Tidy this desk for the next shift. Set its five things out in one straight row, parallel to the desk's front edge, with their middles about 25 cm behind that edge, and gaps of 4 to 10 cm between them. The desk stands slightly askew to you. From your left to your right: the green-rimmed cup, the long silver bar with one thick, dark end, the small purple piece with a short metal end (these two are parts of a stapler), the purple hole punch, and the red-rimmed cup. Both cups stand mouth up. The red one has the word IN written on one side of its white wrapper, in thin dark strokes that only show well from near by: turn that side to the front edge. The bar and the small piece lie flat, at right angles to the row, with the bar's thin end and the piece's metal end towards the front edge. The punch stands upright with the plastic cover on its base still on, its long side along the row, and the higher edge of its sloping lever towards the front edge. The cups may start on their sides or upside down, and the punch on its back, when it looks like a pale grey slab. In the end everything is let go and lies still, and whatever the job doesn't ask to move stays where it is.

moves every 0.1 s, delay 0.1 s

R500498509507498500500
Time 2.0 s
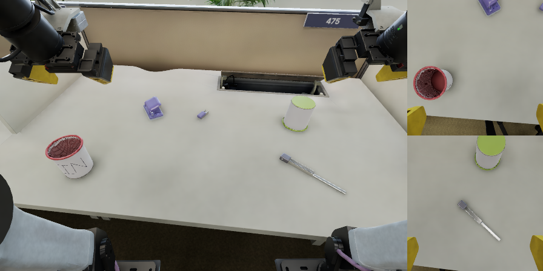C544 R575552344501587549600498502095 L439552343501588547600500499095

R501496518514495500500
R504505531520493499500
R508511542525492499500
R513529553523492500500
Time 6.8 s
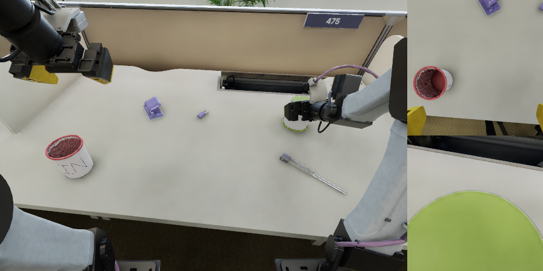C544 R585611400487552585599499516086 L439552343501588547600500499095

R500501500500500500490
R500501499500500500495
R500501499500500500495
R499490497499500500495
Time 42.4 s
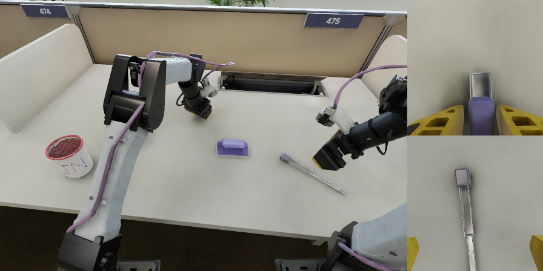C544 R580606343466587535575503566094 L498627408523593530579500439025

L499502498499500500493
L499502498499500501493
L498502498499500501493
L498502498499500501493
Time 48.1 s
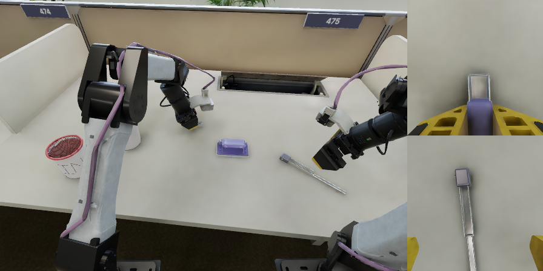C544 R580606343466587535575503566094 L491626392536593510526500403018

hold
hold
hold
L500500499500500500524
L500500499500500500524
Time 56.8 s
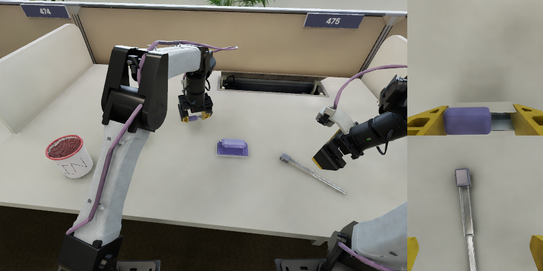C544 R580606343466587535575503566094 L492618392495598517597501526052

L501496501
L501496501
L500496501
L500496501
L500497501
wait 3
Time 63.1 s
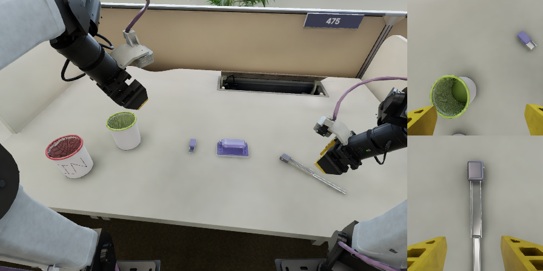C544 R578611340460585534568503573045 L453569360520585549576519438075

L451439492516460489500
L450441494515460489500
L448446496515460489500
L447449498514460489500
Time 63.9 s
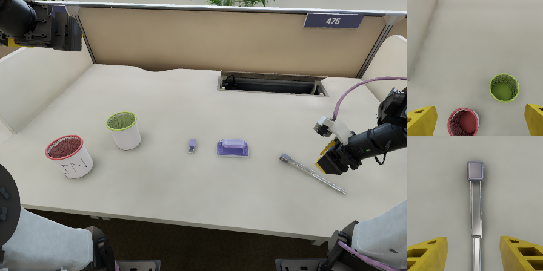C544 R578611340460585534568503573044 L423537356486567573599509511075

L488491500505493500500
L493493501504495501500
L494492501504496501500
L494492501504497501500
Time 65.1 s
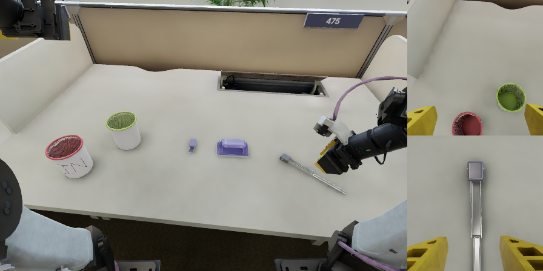C544 R578611340460585534568503573044 L420535357481564574598508518075

L501500498
L501502499
L500503500
L500503500
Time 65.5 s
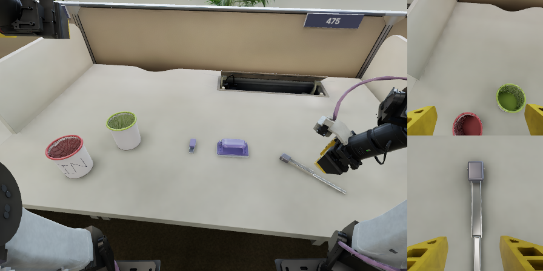C544 R578611340460585534568503573044 L420534356481564575598508518075

hold
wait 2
R501507506500502499500
R501513511500503497500
R496523516501503498500
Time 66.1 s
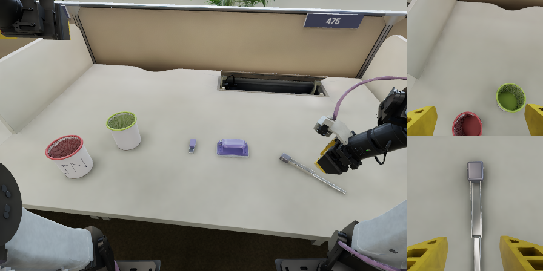C544 R578611341460585535569503572044 L420535356481564575598508518075

R491534519
R487540514
R487539511499501500500
R490531508500500499500
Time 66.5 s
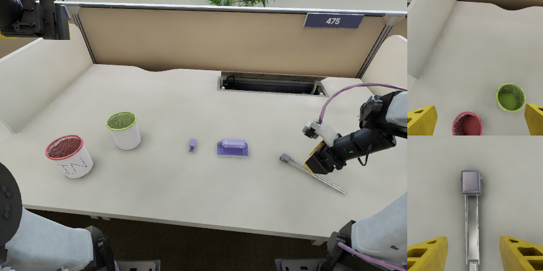C544 R574618345460585534569503573044 L420535356481564575598508518075

R492526506500499499500
R496519504
R498515501
R499512499
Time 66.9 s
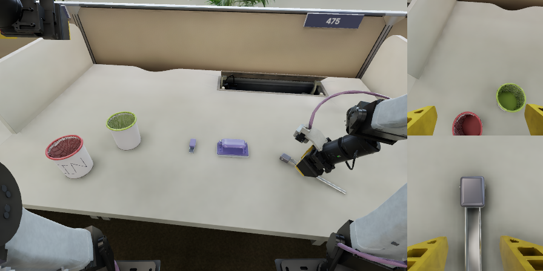C544 R572623347460585535568502573044 L420535356481564575598508518075

R499511497
R498512496497500500495
R498512495497500500495
R499510495497500500491
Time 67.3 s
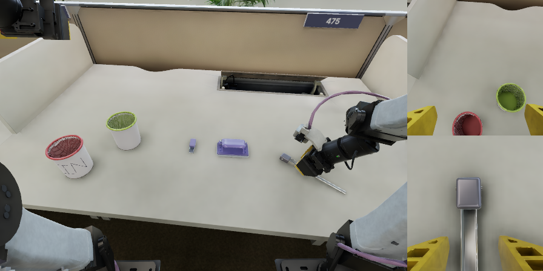C544 R571625347460585535568502573039 L420535356481564575598508518075

R500506497499500500491
R500502500500500500491
R500501500500500500491
R500500500500500500491
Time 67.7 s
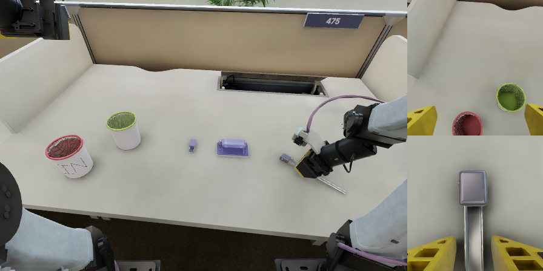C544 R571626346460585534568503573028 L420535356481564575598508518075

R500500500500500500491
R500500499500500500491
R500500500500500500491
R500500499500500500495
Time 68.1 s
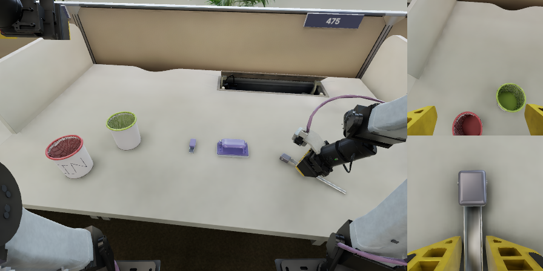C544 R571626346460585534568503573020 L420535356481564575598508518075

R500500499500500500495
R500487500500500500495
R500474500501500500506
R500467501
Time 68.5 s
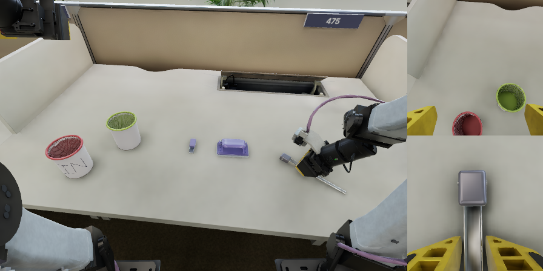C544 R571626346460586533568504573020 L420535356481564575598508518075

R501463503502500499500
R502471504
R501482502
R500489501
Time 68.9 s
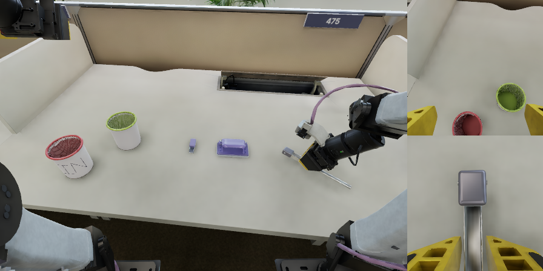C544 R571619346460585534568503573020 L420535356481564574598508518075

R501490502
R501490504
R502489505
R502490506
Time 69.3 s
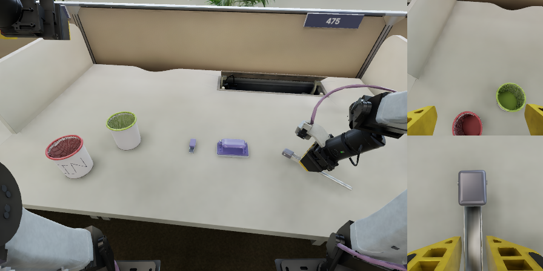C544 R571618345460586532568505573020 L420535356481564574598508518075

R502492505
R501496503
hold
hold
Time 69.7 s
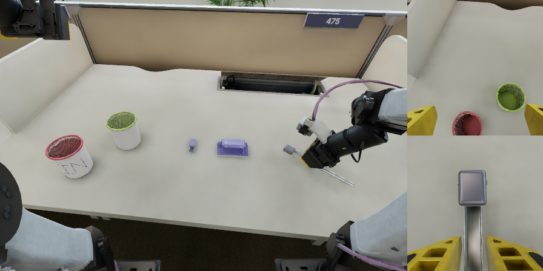C544 R572616346461585534568502573020 L420535356481564574598508518075

hold
hold
hold
R495499503499505500500
R490498505498511500500
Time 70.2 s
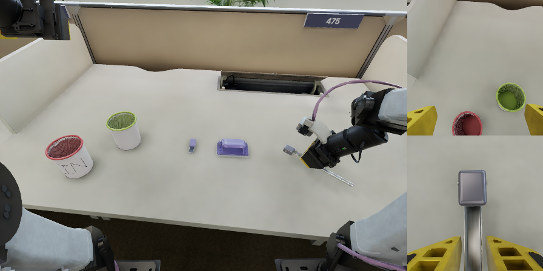C544 R571616346461586534569503573020 L420535356481564574598508518075

R477485517500517500500
R468474525503523501500
R456472527502525502500
R451474527502528503500
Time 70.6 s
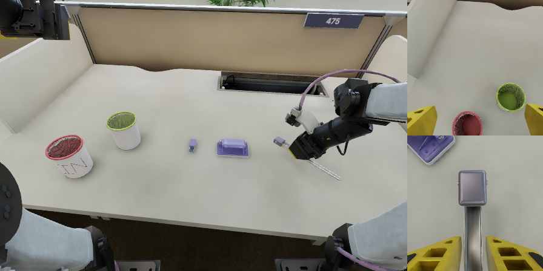C544 R561610351465585538576502565020 L420535356481564574598508518075

R449485527499529502500
R449491530498530501500
R450493531498531500500
R449496530498532499500
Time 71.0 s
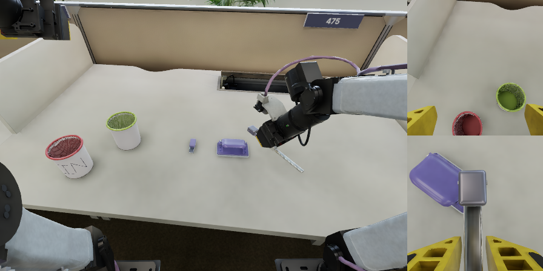C544 R540605355471587541586504551020 L420535356481564574598508518075

R447498530500532498500
R444499530502531498500
R444505530502530498500
R445510530502530497500
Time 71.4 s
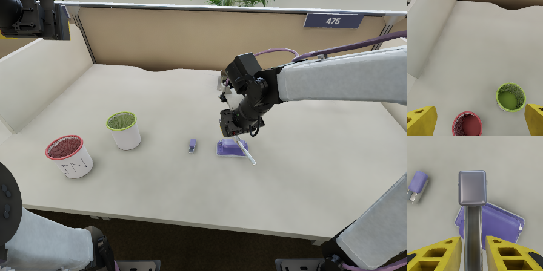C544 R513603363483588545595503530020 L420535356481564574598508518075

R447517529502529497500
R449521527502528496500
R453526524502526496500
R456529523502524495500
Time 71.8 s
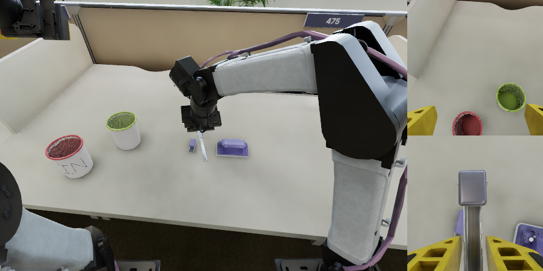C544 R493607369492588547599502512020 L420535356481564574598508518075

R461532521502521495500
R465533519502519495500
R472534516502515496500
R476534516503511497500
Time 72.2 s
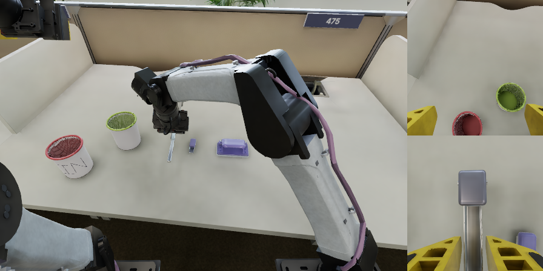C544 R473616376501587548600502494020 L420535356481564574598508518075

R488532513504508498500
R496529512505506499500
R504522509505504498500
R505517510505503498500
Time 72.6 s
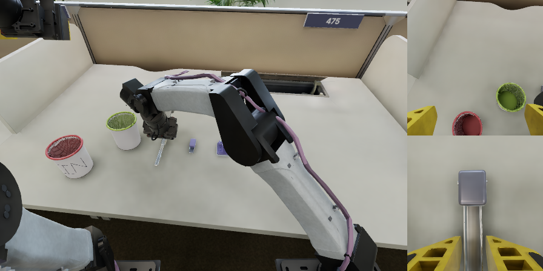C544 R468622377501587549599504490020 L420535356481564574598508518075

R507516508504503497500
R507514507503503497500
R508514506503503496500
R508515506503502496500
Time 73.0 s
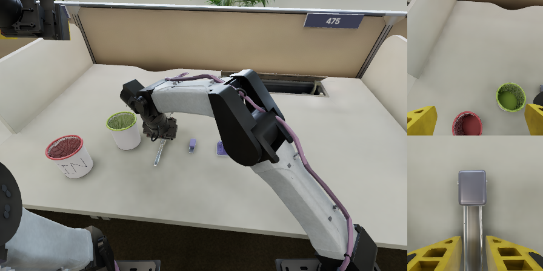C544 R467622378500587550599505490020 L420535356481564574598508518075

R508515506503502496500
R507514505502502496500
R505510504501501497500
R503506502
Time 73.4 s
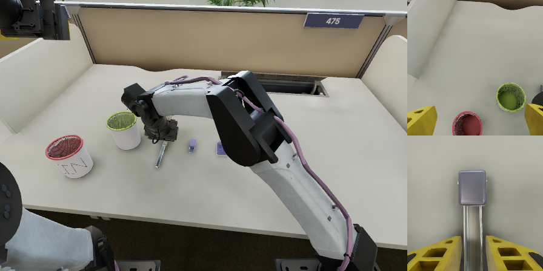C544 R469626378504585552599503488020 L420535356481564574598508518075

hold
hold
hold
hold
R500500500500500500524
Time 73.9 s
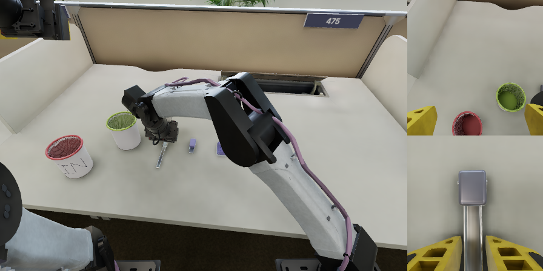C544 R469626379504585552599502488020 L420535356481564574598508518075

R500500500500500500524
R500500499499500500514
hold
hold
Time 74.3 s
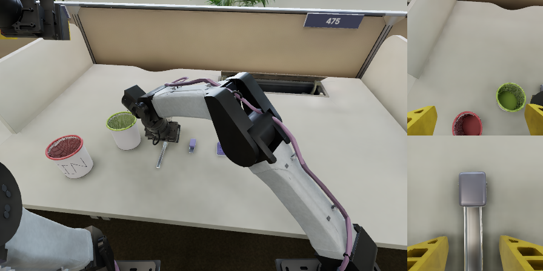C544 R469626379504585553599503488043 L420535356481564574598508518075

hold
R503488495 L502504498500504500495
R506475491499500499500 L504507495500508500495
R511459490500500498500 L496522491498510500493
R515443490501499499500 L490529488498510501493
R529429493505500502500 L480546488495510499493
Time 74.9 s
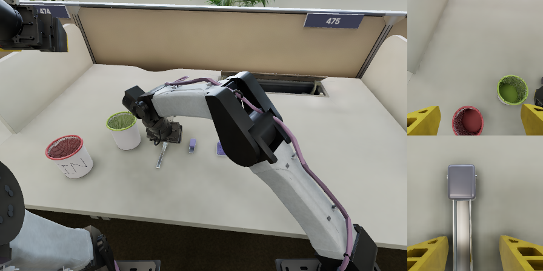C544 R472624376508586550599498488043 L417544353485570570599507515066

R541422496509500504500 L475558493493510498493
R559426495509501502500 L473562492492509497493
R566432498509502502500 L473561490493509498493
R569442494506501500500 L474558488494509498493
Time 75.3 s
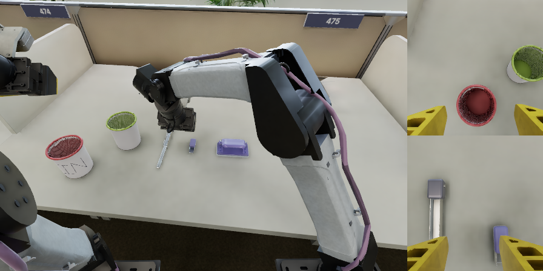C544 R485607373508585552599499487043 L408564347490578561599503512057

R571449489504500498500 L473556486494508498493
R570452486503498498500 L476547487494506498493
R570453484502498498500 L478539487493503498493
R570453483502498498500 L487522493495503498493
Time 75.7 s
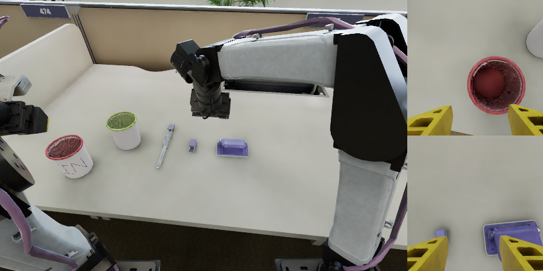C544 R510593371512583554599497483043 L398584340496586552599498511046

R570454483502497499500 L493511496497502498494
R569456483502497499500 L499504499
R569457483502496499500
R566452485504495499500 L502498501
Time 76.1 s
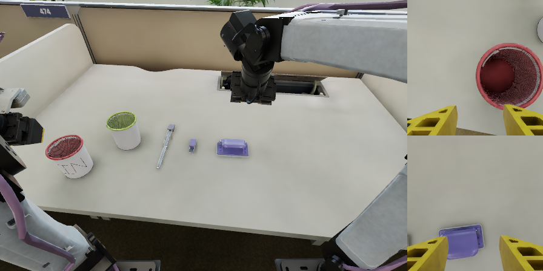C544 R538578368516581556598495479043 L395589338498588548599497510039

R564448487506495499500 L502498501
R562450486506494499500 L502498501
R559451486506494499500 L502498501
R557459491503493499500 L502498501
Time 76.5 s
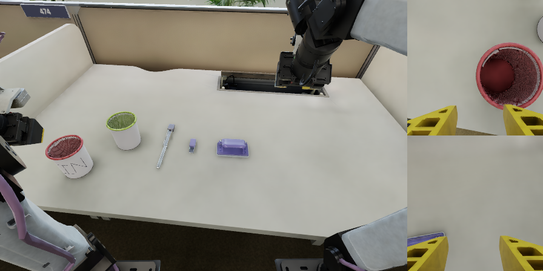C544 R563565366520579558597494475043 L395589338498588548599497510039

R556466495501493499500 L501498501
R556466496502493499500 L501497501
R555465495503493499500 L501497501
R556462493504493499500 L501498501
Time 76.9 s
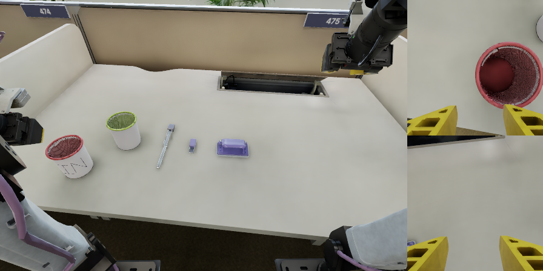C544 R587556365524578558595493471043 L395588338498588548600497510039

R556458493506494499500
R552459496507497498500
R547462498508499497500
R529474500506498498500
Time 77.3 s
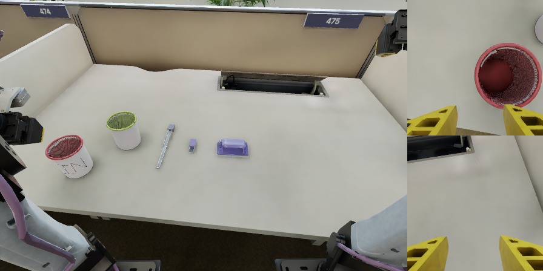C544 R608546363528575559594492466043 L396588338499588548600497509039

R515483500505498499500
R501488501504496500500
R495489502504496500500
R494487502505496500500
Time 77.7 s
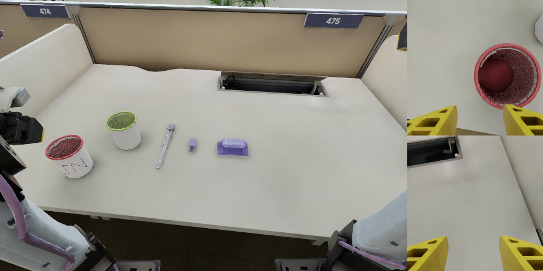C544 R615544363530575559593491464043 L396588338499588548600496509039

R495487502505496500500
R495487502505496500500
R495486502505497500500
R496488502504497500500
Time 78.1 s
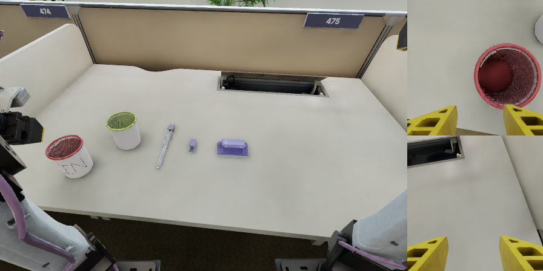C544 R615543363529574560593492465043 L396588338499588548600496509039

R497491501503498500500
R498496500
hold
hold
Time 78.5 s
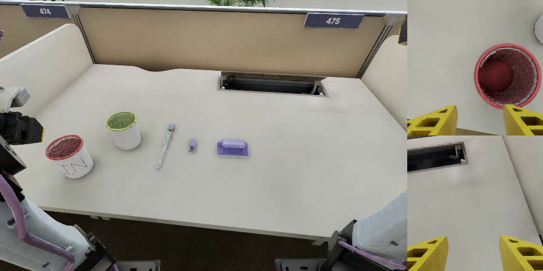C544 R614541364527573563594493467043 L396588338499588548600496509039

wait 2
L496506505500499501500
L493512509500497502500
L493522517500497502500
L494531521500497502500
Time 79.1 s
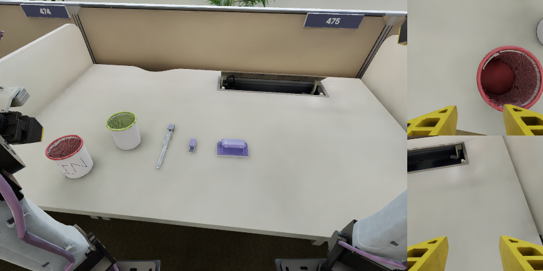C544 R614541364527573563594493467043 L394589339497587549599497510039

L499537521499499500500
L500537518
L499531515
L500527512500500501500
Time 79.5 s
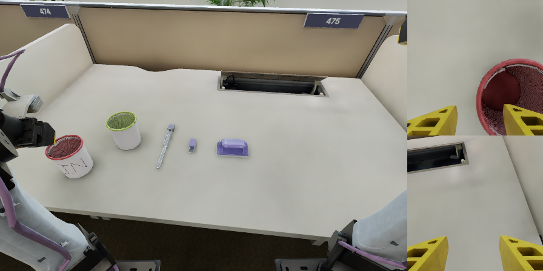C544 R614541364527573563594493467043 L395598345499587549599496510039

L499522509
L499520506
L501515503
L502511502
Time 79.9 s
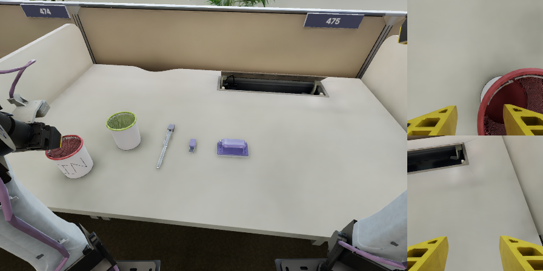C544 R614541363528572563594493467043 L394603348499587550600496509039

L502509501
L502509500
L502509499498499500495
L503510499497499500495
